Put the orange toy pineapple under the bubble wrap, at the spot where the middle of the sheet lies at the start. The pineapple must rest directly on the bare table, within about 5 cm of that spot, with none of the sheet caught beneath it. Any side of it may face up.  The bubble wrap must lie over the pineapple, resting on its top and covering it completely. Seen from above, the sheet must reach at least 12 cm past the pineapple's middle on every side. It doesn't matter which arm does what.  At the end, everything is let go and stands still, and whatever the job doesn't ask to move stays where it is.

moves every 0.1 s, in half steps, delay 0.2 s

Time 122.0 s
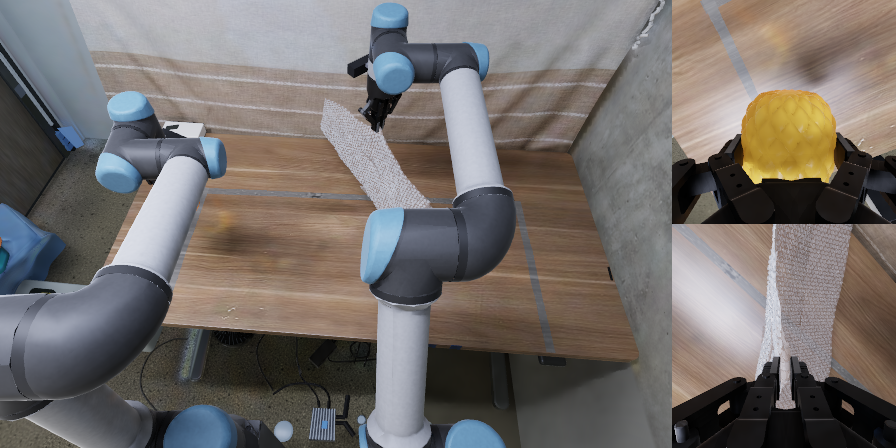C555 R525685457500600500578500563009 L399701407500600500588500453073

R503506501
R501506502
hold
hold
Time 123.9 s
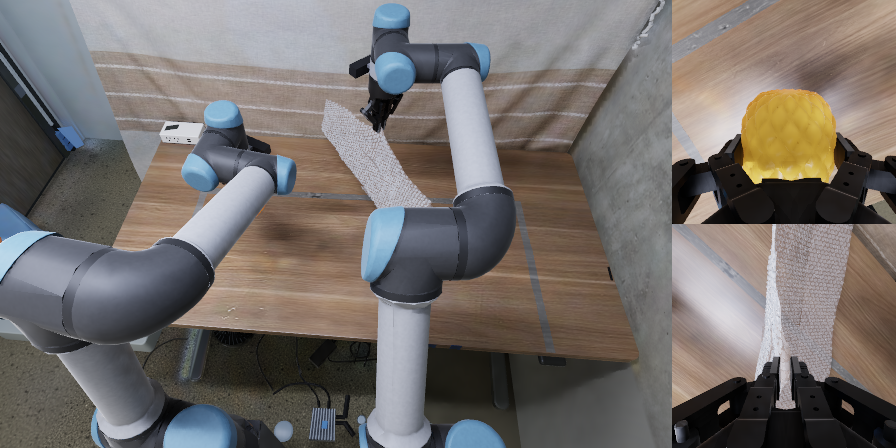C555 R526686457500600500578500563009 L442719421500600500587500450073

L727602480500506500490
L726604465
L680584467
L646570467
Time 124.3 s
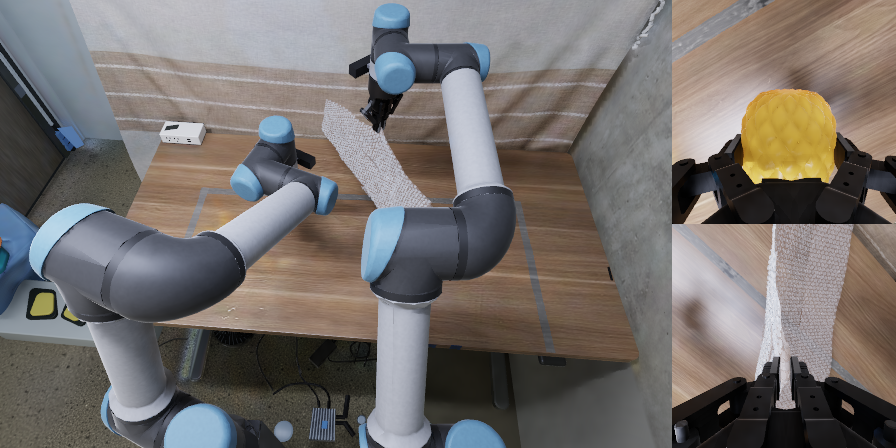C555 R526686457500600500578500563009 L468730421500600501586500448073

L593548474
L555532482
L530520489
L514514493
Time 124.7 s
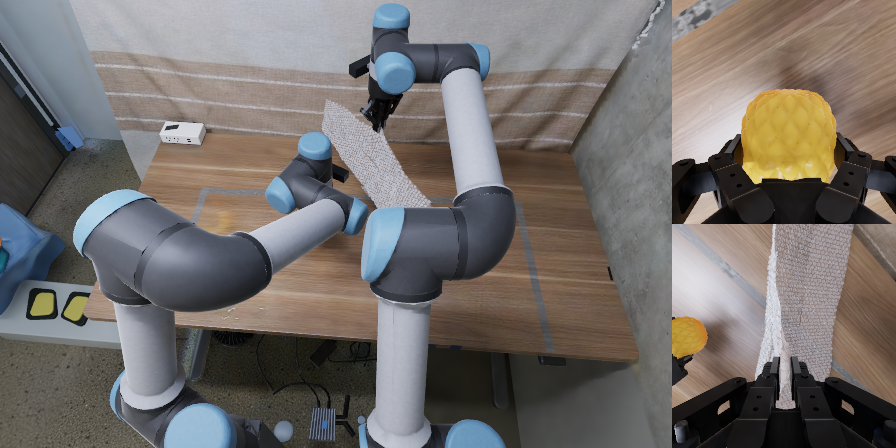C555 R526686457500600500578500563009 L487738418500600501585500447073

L507510495
L503508497
L499506498
hold
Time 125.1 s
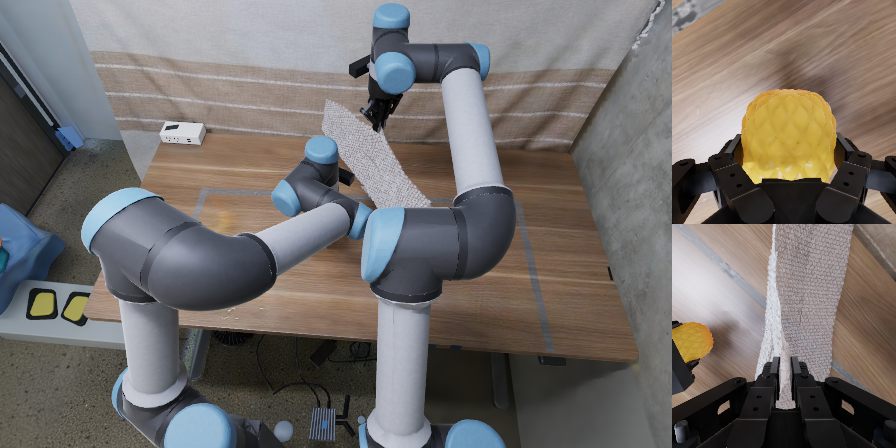C555 R526686457500600500578500563009 L490740417500600500585500447073

hold
hold
hold
hold
